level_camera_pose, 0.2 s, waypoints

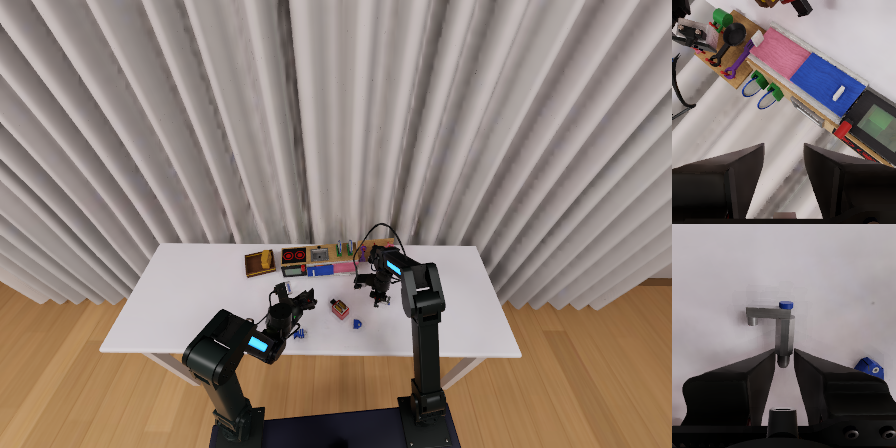R 162 969 501, -3 100 -10, -35 -10 -93, 14. L -99 856 468, 38 30 88, -76 64 11, 31. Camera 1016, 0 73 68, 100 0 0
R540742375497600490465490407014 L475714367538530588424564511031

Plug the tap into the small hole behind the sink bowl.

R539741375495599488460487409000
